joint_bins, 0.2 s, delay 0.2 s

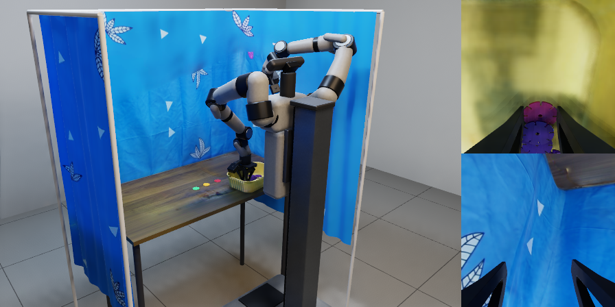R joints -148 58 -119 -106 -17 -34 -59, 362 -245 438, 49 -39 -78, 35 91 -24, 59. L joints -73 -5 -110 -79 -100 -47 -3, 295 -59 16, 0 -1 -100, 99 15 0, 30. Camera -1081 1152 824, 73 -59 -34, -63 -78 0

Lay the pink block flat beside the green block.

128 128 128 128 128 128 128 170 120 131 130 121 132 127 128 68
